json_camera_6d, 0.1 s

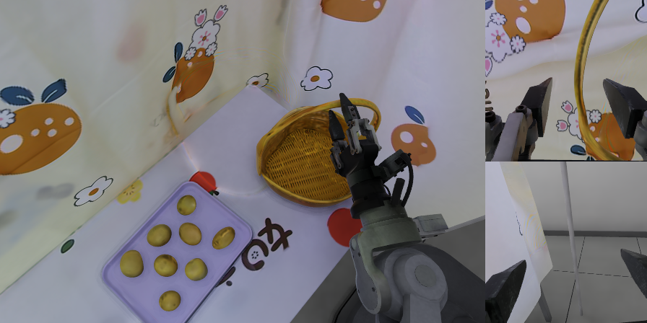R 520 -238 705, -84 -30 44, 48 -80 37, 88. L 166 -95 545, -17 -89 42, -12 44 89, 48. Camera 753, -1 -41 -91
{"right": {"position": [0.520, -0.238, 0.705], "rotation": [-0.245, -0.521, -0.818, 0.476, -0.800, 0.366], "gripper": 0.088}, "left": {"position": [0.166, -0.095, 0.545], "rotation": [0.978, -0.103, 0.179, -0.117, 0.439, 0.891], "gripper": 0.048}}

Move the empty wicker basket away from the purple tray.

{"right": {"position": [0.520, -0.238, 0.705], "rotation": [-0.245, -0.521, -0.818, 0.476, -0.800, 0.366], "gripper": 0.088}, "left": {"position": [0.164, -0.100, 0.547], "rotation": [0.978, -0.106, 0.181, -0.118, 0.440, 0.890], "gripper": 0.048}}
